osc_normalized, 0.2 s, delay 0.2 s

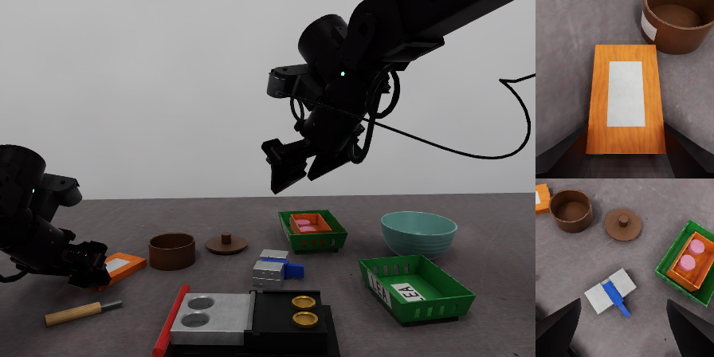R 397 -78 155, 54 33 -78, 62 -78 10, 70. L 414 218 14, 60 -37 -71, -52 -86 0, 59. Camera -224 4 307, 97 -7 -23, -7 -100 0

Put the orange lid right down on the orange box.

[-0.140, 0.042, 0.053, -0.012, -0.039, 0.149, -0.56, 0.001, 0.000, 0.077, 0.000, 0.000, 0.000, -0.03]
